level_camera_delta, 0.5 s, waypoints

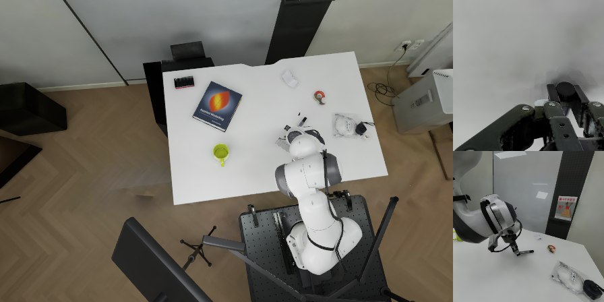R 403 1453 437, 25 90 35, -81 0 58, 18. Camera 1469, 1 98 22, 100 -1 0

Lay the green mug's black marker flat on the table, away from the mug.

R499498499500500500518
